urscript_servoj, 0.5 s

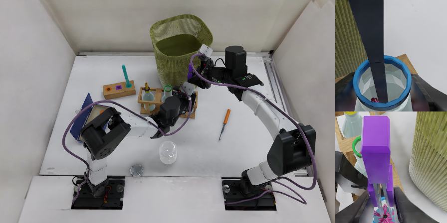R joints 17 87 74 -13 -45 -21, 376 -70 264, 40 86 -32, 91 -41 3, 18. L joints -52 109 56 49 -22 -1, 379 -72 150, 87 -49 -8, -49 -87 0, 42. Camera -167 14 940, 50 1 -87, 0 -100 -1
servoj([0.3002, 1.5142, 1.2982, -0.2277, -0.7810, -0.3636]) # right
rq_move(205) # right
servoj([-0.9056, 1.9034, 0.9775, 0.8572, -0.3865, -0.0209]) # left
rq_move(135) # left

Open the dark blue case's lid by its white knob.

servoj([0.2951, 1.5074, 1.2713, -0.2037, -0.7839, -0.3451]) # right
rq_move(209) # right
rq_move(178) # left
